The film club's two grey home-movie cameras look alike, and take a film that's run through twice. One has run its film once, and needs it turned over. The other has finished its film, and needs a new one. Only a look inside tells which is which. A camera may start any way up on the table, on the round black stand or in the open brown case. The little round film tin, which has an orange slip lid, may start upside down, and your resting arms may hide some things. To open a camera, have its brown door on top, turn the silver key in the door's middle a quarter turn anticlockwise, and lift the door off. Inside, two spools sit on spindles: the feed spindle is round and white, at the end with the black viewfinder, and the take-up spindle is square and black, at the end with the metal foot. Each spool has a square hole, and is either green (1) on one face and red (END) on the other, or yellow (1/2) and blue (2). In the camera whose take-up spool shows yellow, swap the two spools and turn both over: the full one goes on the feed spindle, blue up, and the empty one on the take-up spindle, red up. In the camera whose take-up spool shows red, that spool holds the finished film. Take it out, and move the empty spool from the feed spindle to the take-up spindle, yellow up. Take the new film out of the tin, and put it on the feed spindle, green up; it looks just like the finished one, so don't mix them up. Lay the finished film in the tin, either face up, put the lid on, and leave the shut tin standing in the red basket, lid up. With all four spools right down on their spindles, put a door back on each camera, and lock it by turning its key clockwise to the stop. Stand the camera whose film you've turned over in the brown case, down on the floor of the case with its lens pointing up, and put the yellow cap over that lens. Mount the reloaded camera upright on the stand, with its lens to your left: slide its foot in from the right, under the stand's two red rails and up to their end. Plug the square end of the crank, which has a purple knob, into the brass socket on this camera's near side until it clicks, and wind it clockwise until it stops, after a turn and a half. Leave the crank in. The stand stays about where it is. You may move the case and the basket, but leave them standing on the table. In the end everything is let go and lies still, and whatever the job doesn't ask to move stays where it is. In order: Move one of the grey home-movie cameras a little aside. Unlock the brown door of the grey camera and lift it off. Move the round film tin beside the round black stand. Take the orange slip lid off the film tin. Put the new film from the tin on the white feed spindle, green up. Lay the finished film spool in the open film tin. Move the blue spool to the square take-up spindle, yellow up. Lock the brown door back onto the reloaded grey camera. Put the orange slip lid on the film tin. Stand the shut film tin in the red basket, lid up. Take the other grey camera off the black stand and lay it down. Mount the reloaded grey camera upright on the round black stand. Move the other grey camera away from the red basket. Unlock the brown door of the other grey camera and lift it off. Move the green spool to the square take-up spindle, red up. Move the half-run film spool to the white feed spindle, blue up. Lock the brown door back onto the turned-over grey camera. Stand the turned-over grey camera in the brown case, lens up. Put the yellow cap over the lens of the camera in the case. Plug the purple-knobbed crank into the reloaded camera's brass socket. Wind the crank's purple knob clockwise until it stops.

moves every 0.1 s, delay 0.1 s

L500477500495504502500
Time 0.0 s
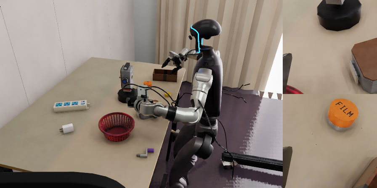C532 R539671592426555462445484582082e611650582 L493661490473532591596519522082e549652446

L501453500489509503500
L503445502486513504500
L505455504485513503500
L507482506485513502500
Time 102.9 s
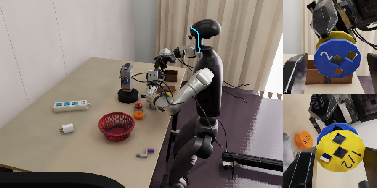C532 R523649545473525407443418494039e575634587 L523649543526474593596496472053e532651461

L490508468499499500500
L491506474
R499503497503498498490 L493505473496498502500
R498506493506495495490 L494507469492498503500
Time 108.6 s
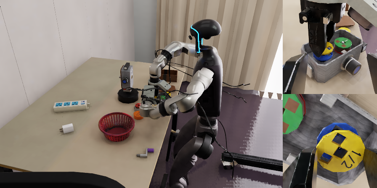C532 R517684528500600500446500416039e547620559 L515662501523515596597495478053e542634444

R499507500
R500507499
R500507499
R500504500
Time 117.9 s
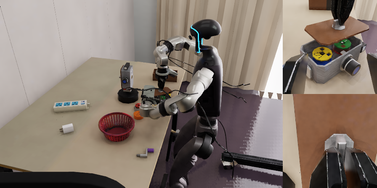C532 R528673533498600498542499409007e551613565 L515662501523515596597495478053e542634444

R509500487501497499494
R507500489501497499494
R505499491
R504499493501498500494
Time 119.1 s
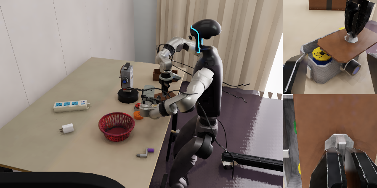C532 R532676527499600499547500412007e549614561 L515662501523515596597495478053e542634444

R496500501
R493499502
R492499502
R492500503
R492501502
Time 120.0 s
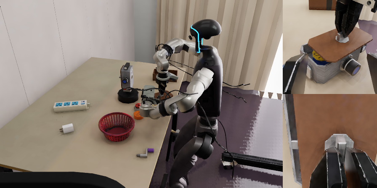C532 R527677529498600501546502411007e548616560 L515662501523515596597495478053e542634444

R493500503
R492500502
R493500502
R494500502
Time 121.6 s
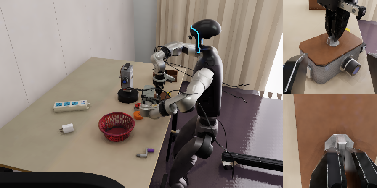C532 R523680530498600501547501412007e547619558 L515662501523515596597495478053e542634444

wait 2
R500497500
R501495501501501499494
R501492501502501498494
R501493501
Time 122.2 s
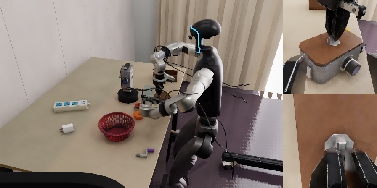C532 R523679531498600502546502411007e547619558 L515662501523515596597495478053e542634444

R501496501
R500500501
R500503501
R499504501
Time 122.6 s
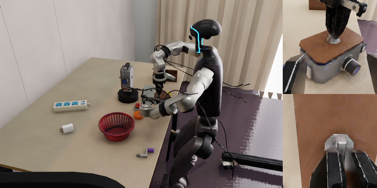C532 R524679531500600502546502411007e547618557 L515662501523515596597495478053e542634444

R499504501
R499503500
R499504499
R499503499
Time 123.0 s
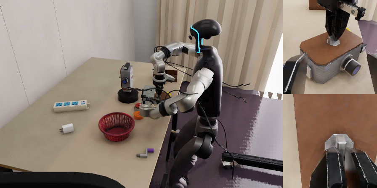C532 R524680531500600503546502411007e547619557 L515662501523515596597495478053e542634444

R500502500e500497497
R500502500e500497497
R501502500
R500502500
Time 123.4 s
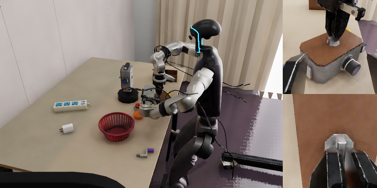C532 R524680531500600502546502411007e547618557 L515662501523515596597495478053e542634444

hold
hold
hold
R501502501
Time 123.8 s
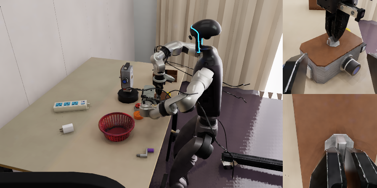C532 R523680531500600502546502411007e547618558 L515662501523515596597495478053e542634444

R501503501
R501503501500516500494
R500503501500532500494
R501503500500544500493
R501503500500547500493
R501503501500548500493
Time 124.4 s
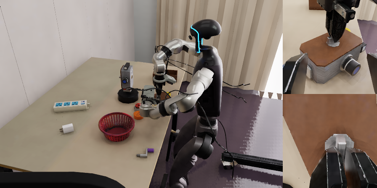C532 R524680531499600502507502400007e548616560 L515662501523515596597495478053e542634444

R501503501500548500493
R501503501500548500493
R501503501500548500493e502506507
R501503502500548500493e501508506
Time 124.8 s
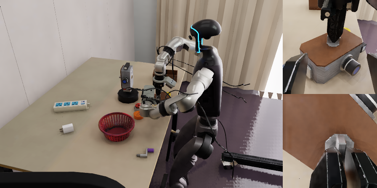C532 R524680531499600503460502408007e550615562 L515662501523515596597495478053e542634444

R501503501500548500493
R502503502500548500493
R502503502499548500493
R502503502499531500493
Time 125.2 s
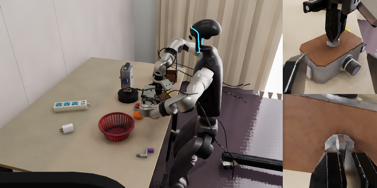C532 R524680531499600503414501449007e549617563 L515662501523515596597495478053e542634444

R502503501500515499493
R503502501500505498493
R503503501500503498494
R503503501
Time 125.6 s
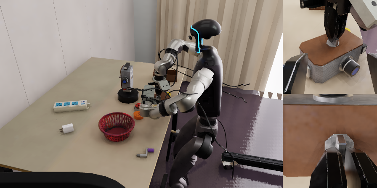C532 R524680531499600503408500460007e549617562 L515662501523515596597495478053e542634444

R502503501
R503503501
R503503501
R503502501500501498540 L492499507493503504515
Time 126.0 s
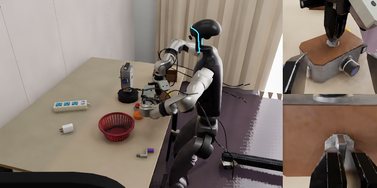C532 R524680531499600503408500461007e549617562 L515662501523515596597495478053e541634444

R503503501500501498540 L484499514487505507515
R501499500499500499540 L480502516482506509509
R500495499499500500525 L481507514480505508500
R501482502500500500512 L482509511479505508500
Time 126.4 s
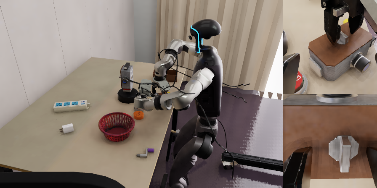C532 R524681531501600504407502462055e549617563 L509661507528533590596501470068e537632448

R502471504 L483509509479506509500
R507476517 L486510505482505508500
R513488527 L489509503484504507500
R517496535 L491508502486504506500
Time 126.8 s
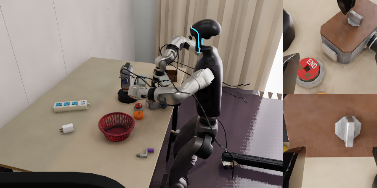C532 R526675536500600504407502463059e552613566 L505663509528553580593504464068e532631452

R513500522 L494505502491503504500
R511501524 L494505502491503505500
R512500528 L493504502490503506500
R515500538 L492505503488505507500
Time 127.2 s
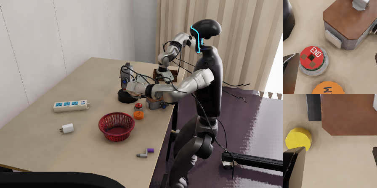C532 R531674548502600503407503464059e559611575 L502665510527565571591505460068e529630455

R511500523 L494504502492503505500
R505501509 L493506501489504506500
Re502504503 L491507501486505508500
Re501504503 L490510500482507510500
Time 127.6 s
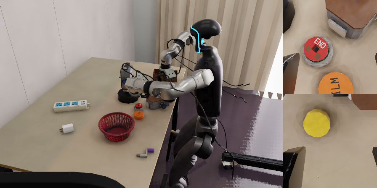C532 R535675553502600503407503463059e565611580 L500668511526576560589506454068e527629459

R498498500 L490513498481506510500
R497497501 L491514496480506511500
R498498501 L492514495480507511500
R499499500 L493515493480507512500
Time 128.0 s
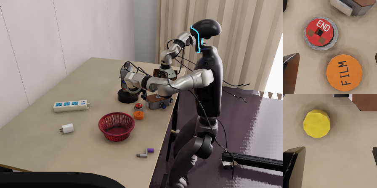C532 R534674553501600503408502462059e565612580 L497673509520590540584505447068e525627463

R499499500 L494516493481507511500
L495516491482507511500
L496514492483507511500
L496511493487505509500
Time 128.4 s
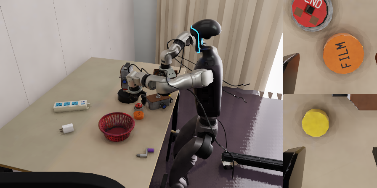C532 R534674553501600503408502462059e565612581 L496679505512598518579501439068e523627466

L497508495490504507500
L497506496493503506500
L497504496494503506500
L498504498494504506500
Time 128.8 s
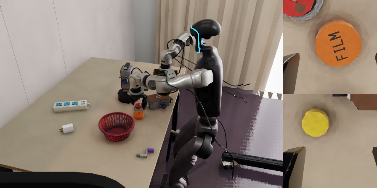C532 R534674553501600503408502462059e565612581 L496682503507599507577499436068e523627467

L498504497494503505500
L497504497494503505500
L497502499496503505500
L497499501498502504500
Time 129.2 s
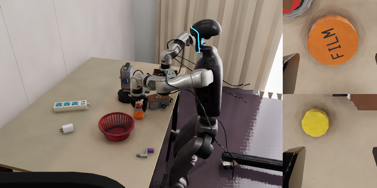C532 R534674553501600503408502462059e565612581 L497685501504600501575498434068e523627467

L497497503499501503500
L496497502
L496497503
L496496503
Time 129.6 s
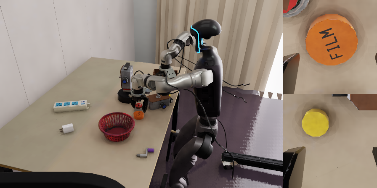C532 R534674553501600503408502462059e565612581 L497685501503600500575498434068e523627467

L497497503
L499498502
hold
hold
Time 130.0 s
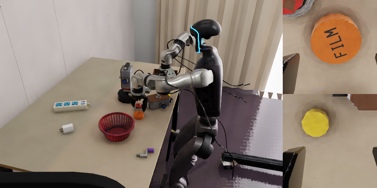C532 R534674553501600503408502462059e565612581 L496684502501600500575499433068e523627467

hold
L500508499
L500515499
L501519498500501500500
L500517498
L501513498
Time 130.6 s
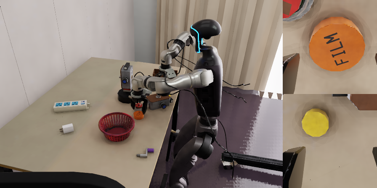C532 R534674553501600503408502462059e565612581 L496689501501600500574499433068e523629468

L501509499
L501508499
L500509500
L500510500
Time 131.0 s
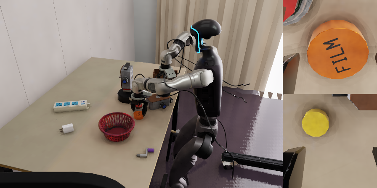C532 R534674553501600503408502462059e565612581 L496691502500600500574500433068e523630468

L500510499
L501509499
L501506499
L501504499
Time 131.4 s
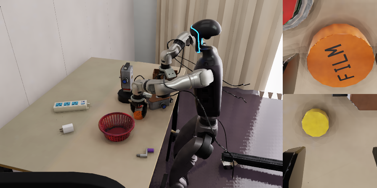C532 R534674553501600503408502462059e565612581 L496693502500600500574500433068e523631469

L501503499
L502503499
L502503499
L502503499
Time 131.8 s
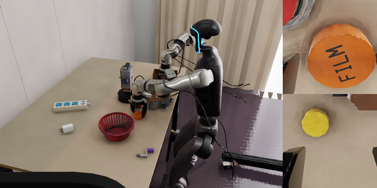C532 R534674553501600503408502462059e565612581 L496694502500600500574500433068e522632469

L501502499
hold
hold
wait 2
L500500500500500500460
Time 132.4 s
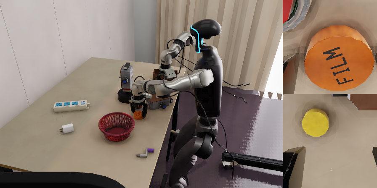C532 R534674553501600503408502462059e565612581 L496694502501600500574499433068e523632469

L500500500500500500460
L500500500500500500460
L500500500500500500460
L500500500500500500460
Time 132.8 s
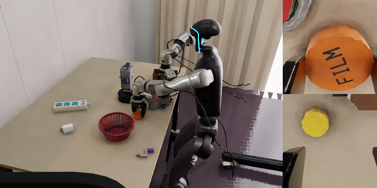C532 R534674553501600503408502462059e565612581 L496694502501600500574499433054e523632469

L500500500500500500460
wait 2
L500498500
L500497500
L500484500
L499471500
L499465511
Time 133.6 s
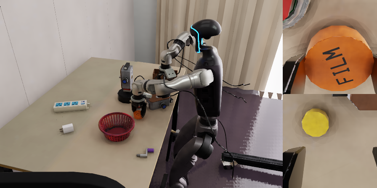C532 R534674553501600503408502462059e565612581 L496692501500600499574499433054e522631469

L500466522
L500479529
L499489527
L498497523
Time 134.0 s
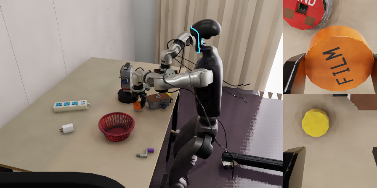C532 R534674553501600503408502462059e565612581 L496683510501600499573499431054e521627473

L496496518
L496496515
L497495512
L498496511
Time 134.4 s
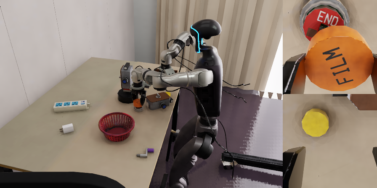C532 R534674553501600503408502462059e565612581 L495683515501600499573499432054e520628478

L498496507
L498499505
L499502502
L499504502
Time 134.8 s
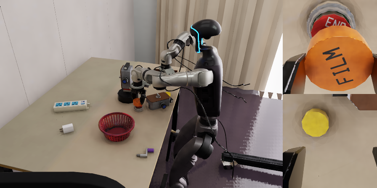C532 R534674553501600503408502462059e565612581 L495683517501600499574499432054e520628481

L499504501
L499502501
hold
hold
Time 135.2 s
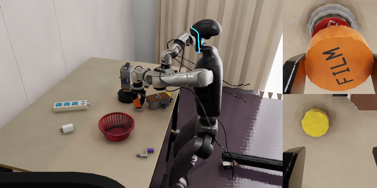C532 R534674553501600503408502462059e565612581 L495685517501600499574499433054e520629481

hold
L500501503500501500490
L501503506500504500490
L501504506500505500490
L501505504500505501490
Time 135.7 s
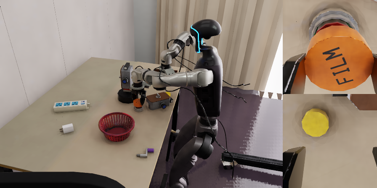C532 R534674553501600503408502462059e565612581 L496686519501600500572499430054e520629482

L500504502500503501490
L500505501
L500505501
L500506501
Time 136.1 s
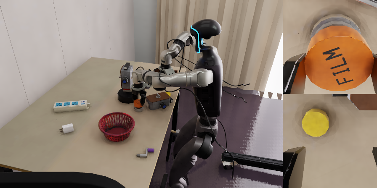C532 R534674553501600503408502462059e565612581 L496687519501600500570499428054e520630483

L499505500
L499506500
L499506500
L499507500
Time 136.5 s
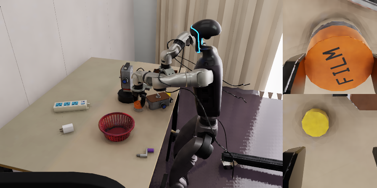C532 R534674553501600503408502462059e565612581 L496690519501600500570499428054e520632483

L499507500
L499505500
L500502500
hold
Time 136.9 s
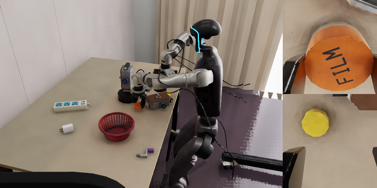C532 R534674553501600503408502462059e565612581 L496691519501600500570499428054e520633483

hold
hold
L499500499499501501515
L499501499499501501515
L499501499499501500514
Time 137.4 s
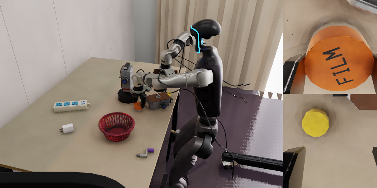C532 R534674553501600503408502462059e565612581 L496692519500600499570499428066e520633484

hold
hold
hold
hold
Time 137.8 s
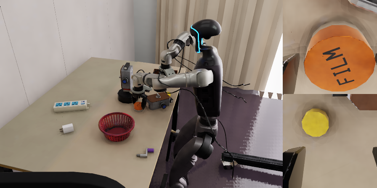C532 R534674553501600503408502462059e565612581 L496692519500600499569499428068e520633484

L500498500
L500496500
L500484500501499500500
L499471499
L498471491506494498500
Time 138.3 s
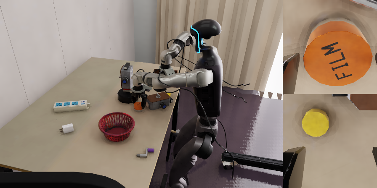C532 R534674553501600503408502462059e565612581 L495687518500600499569499428068e520631481

L498478484511490495500
L497486481514486494500
L498490485515485494500
L499492490515485494500
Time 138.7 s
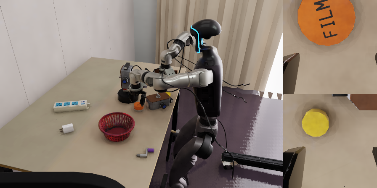C532 R534674553501600503408502462059e565612581 L494682511504599511580503440068e521628473

L498492492515484494500
L498493495514483494500
L498494496514482494500
L499496499513481495500
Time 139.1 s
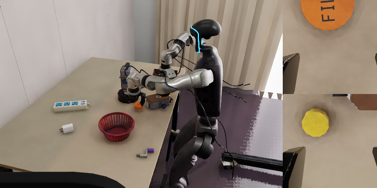C532 R534674553501600503408502462059e565612581 L493680508507596527591505458068e523628466

L500497501512480495500
L502499505511480495500
L503501507510480494500
L504502509507484496500
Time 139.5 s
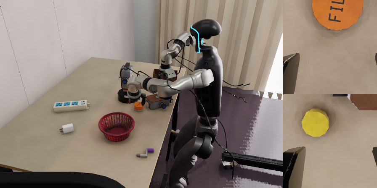C532 R534674553501600503408502462059e565612581 L493681508505591540598503481068e525630463

L504502510505488497500
L503502509504491498500
L503503508503492498500
L504503508503493498500
